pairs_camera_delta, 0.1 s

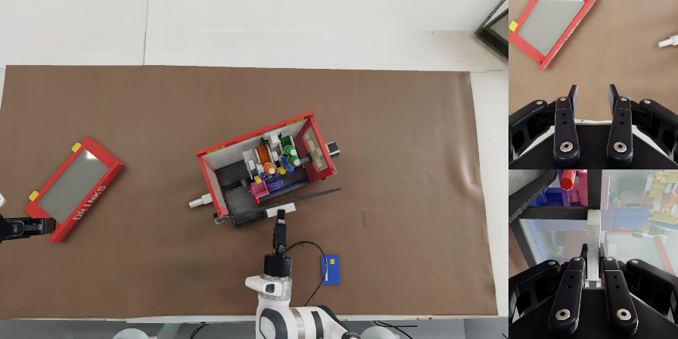R 76 125 785, 9 -98 15, 1 -15 -99, 13. L -410 108 531, -2 14 99, 100 -6 3, 41. Camera 890, 2 -14 -99

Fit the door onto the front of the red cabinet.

R: position x=+1 y=+1 z=+12 rotation rx=-0.2 ry=+0.4 rz=-0.2 grip=-13 | L: position x=+0 y=+0 z=+0 grip=+1
